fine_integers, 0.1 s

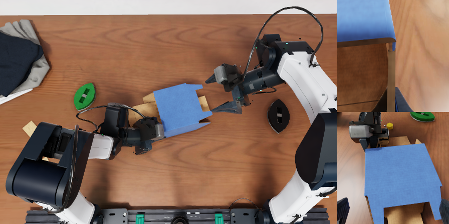R 339 -95 167, -10 84 -54, 99 11 -1, 87. L 256 49 18, 13 -86 -50, -99 -14 -1, 3. Camera 61 32 795, 34 0 -94, 0 -100 0
33927,-9533,16747,-15095,-16872,-8182,8741,25624,4922,1795,17145,-14866,9966,276

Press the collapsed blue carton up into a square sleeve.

33928,-9531,16749,-15094,-16871,-8184,8598,24757,5563,2113,16158,-14417,10323,0
